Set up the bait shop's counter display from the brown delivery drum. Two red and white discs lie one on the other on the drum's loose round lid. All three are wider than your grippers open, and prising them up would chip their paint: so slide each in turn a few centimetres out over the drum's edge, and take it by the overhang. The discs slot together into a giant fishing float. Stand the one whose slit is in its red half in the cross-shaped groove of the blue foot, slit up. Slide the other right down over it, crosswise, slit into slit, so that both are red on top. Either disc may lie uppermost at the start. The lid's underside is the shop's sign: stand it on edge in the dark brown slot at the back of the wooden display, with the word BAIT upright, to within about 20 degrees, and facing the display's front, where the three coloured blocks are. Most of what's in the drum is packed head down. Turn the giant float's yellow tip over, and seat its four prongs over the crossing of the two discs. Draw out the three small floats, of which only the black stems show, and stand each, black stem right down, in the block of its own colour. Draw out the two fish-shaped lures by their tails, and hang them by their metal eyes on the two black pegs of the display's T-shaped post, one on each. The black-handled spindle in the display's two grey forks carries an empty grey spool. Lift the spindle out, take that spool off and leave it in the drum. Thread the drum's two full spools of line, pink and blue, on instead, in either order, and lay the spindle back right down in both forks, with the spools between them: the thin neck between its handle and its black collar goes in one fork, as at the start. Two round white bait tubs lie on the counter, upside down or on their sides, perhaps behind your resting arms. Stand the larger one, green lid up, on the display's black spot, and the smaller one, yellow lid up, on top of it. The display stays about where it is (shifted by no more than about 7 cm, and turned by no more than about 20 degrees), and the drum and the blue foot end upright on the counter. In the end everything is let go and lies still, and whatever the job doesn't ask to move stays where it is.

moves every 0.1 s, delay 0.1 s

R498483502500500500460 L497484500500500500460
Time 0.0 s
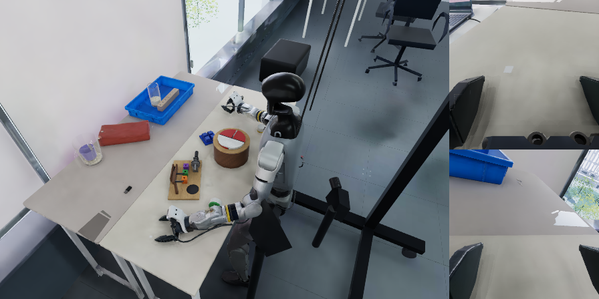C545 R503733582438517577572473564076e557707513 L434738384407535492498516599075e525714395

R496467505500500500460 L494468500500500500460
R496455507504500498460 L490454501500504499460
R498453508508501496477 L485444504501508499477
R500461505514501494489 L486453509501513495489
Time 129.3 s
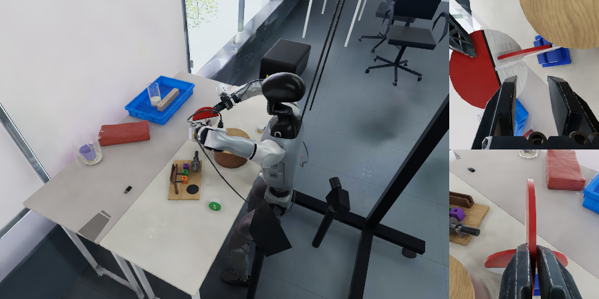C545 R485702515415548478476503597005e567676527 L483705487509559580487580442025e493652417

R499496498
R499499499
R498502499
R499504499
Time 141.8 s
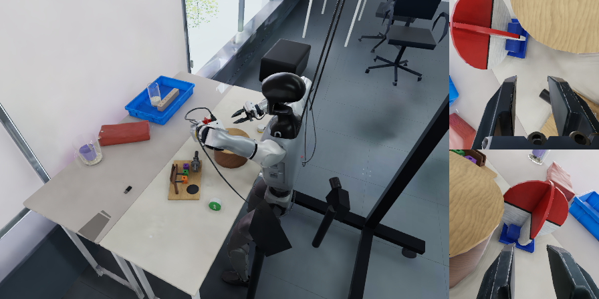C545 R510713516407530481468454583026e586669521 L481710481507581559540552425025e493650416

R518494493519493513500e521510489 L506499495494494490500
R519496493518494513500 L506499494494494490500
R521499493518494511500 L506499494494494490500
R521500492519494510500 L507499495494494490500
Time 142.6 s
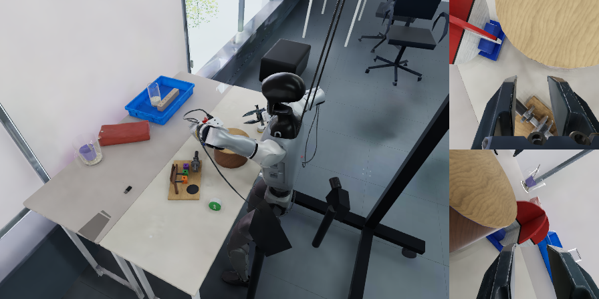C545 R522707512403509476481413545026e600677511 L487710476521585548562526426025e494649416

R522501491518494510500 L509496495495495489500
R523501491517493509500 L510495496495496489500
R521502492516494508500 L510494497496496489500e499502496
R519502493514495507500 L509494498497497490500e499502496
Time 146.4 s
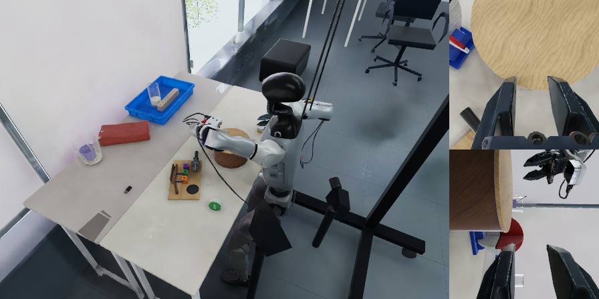C545 R535705507407497464501400505026e607685499 L494709475539581544574502432025e493651416

L499511499
L499511499
L499511498
L499511498
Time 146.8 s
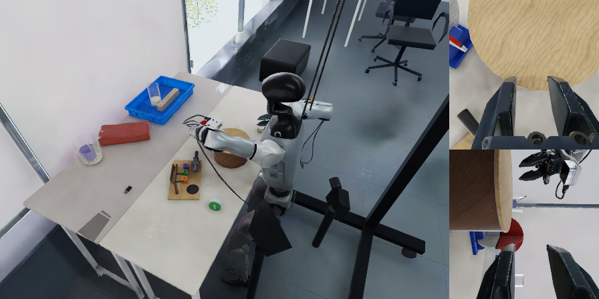C545 R535705507407497464501400505026e607685499 L494712475539581544574502432025e493652417

L500510498
L500510498
L499510498
L500511498
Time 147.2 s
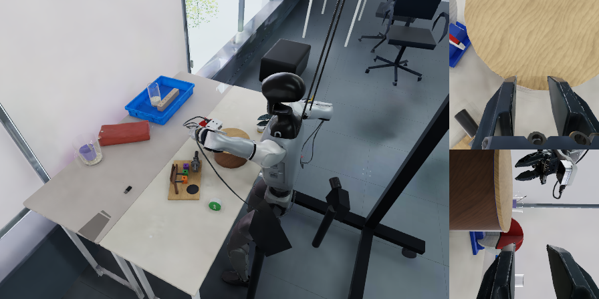C545 R535705507407497464501400505026e607685499 L494714475539581544574502432025e492653417

L500511498
L500509498
L500506498
L500500500500500500500
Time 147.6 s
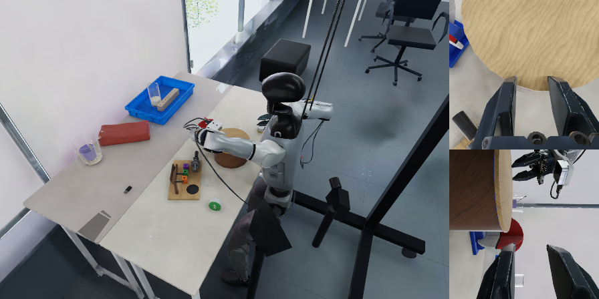C545 R535705507407497464501400505026e607685499 L494715475538581545574503432025e492654417

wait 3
R500502500 L499500498
R499504500 L498498496499501501500
R499505500 L496498495
R499506501 L495498494
R499506501 L493500493
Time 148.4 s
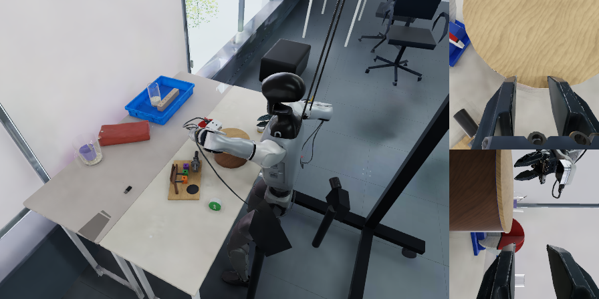C545 R535706507407497464501400506026e606686499 L493714474538581544573502432025e492654416

R499506501 L492501492
R499506500 L492503493
R499506500 L494505493
R498506500 L496506495
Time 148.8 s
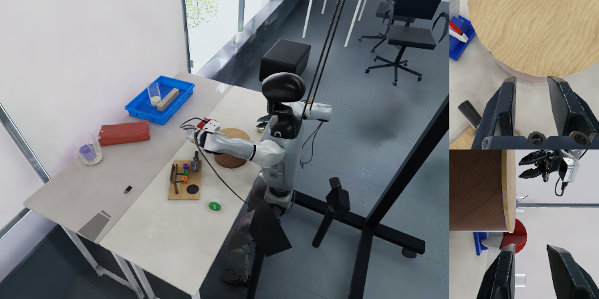C545 R535708507407497464501400506026e606687499 L490714472538581545573503432025e492655415

R498506500 L498507497
R499507500 L501507499
R499507500 L503506501
R499506500 L506504502
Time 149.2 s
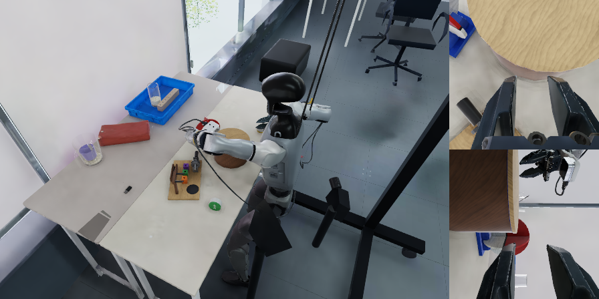C545 R534710507407497464501400506026e605688499 L490715472538581545573503432025e492655416

R499506500 L509504503
R499506500 L511503505
R498506500 L511502507
R498506500 L512502507
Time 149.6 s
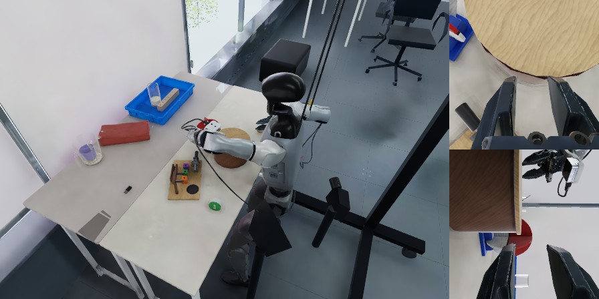C545 R534711507407497464501400506026e605689499 L493715474537582544573504432025e492654417

R499505500 L511502505
R499505500 L510502504
R499504500 L510502504
R499504500 L509502505
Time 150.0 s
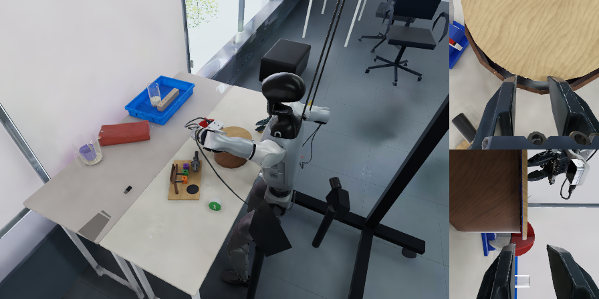C545 R534713507407497464501400506026e604690500 L495716476537582544573503432025e492654418

R499504500 L509501505
R499503500 L506501503
R499502500 L504501501
L502501500
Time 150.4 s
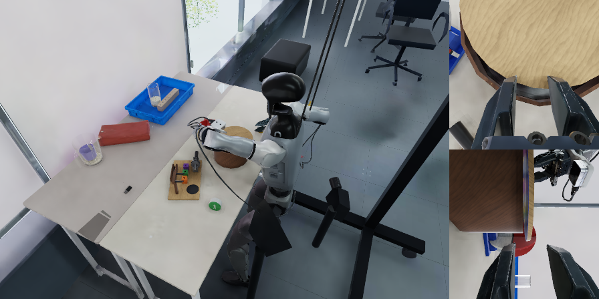C545 R534713507407497464501400506026e604691500 L497716477538582544573503432025e492654419

L502501500
L503501500
L502501500
L502501500
L502501500
L502501500
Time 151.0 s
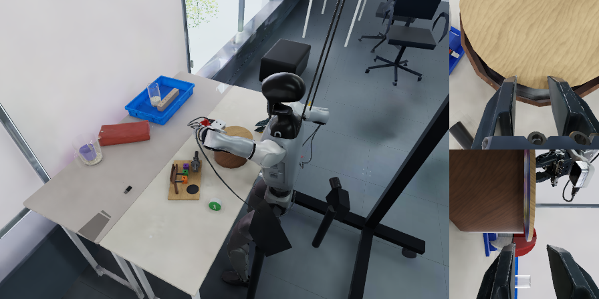C545 R534714507407498464501400505026e604691500 L497716477537582544573503432025e492654419

L502501500
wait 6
L503500501
L504500502
L505500504
L506500504
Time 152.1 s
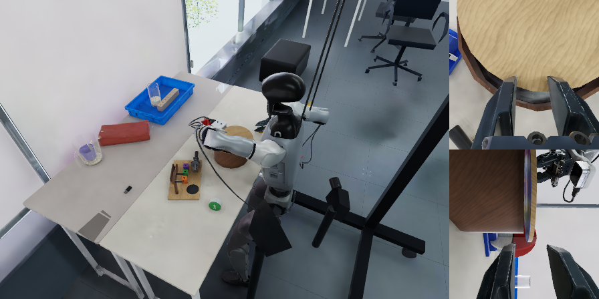C545 R533714507407498464501400505026e604691500 L498716478538581544573503432025e492653419

L506500504
L506501504
L504501503
L502501501
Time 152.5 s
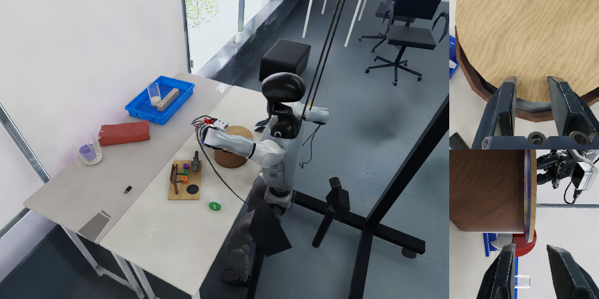C545 R533714507407498464501400505026e604691500 L500716479538581544573503432025e492653420

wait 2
L498500498
L496498496
L493498494
L489499492
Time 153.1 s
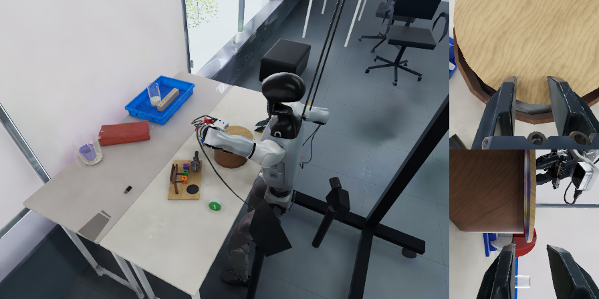C545 R533714507407498464501400505026e604691500 L500715479539581543573502431025e492653420

L486500492
L486501491
L488502493
L490503494
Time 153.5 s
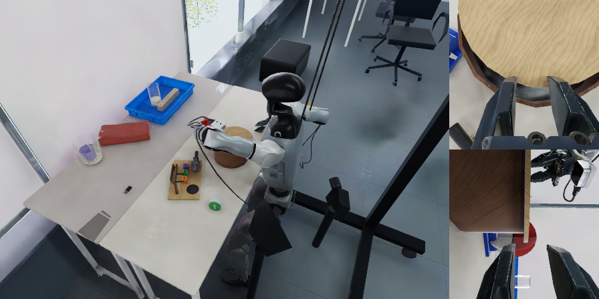C545 R533714507407498464501400505026e604691500 L497715476539581544573502431025e492654418

L493504496
L494505497
L497504499
L499504500
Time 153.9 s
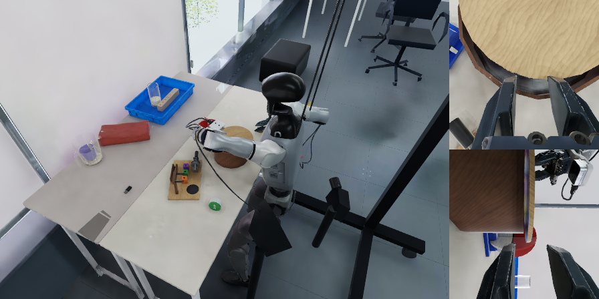C545 R533714507407498464501400505026e604691500 L496716476539581544573502431025e492654418

L501503502
L503503503
L505503503
L506503504
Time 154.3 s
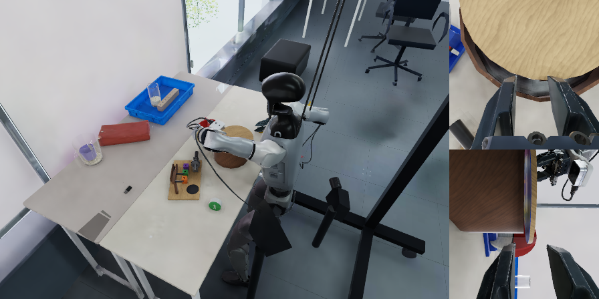C545 R533714507407498464501400505026e604691500 L496716477538581545573504432025e492654418

L507503504
L507502504
L506502502
L504503500
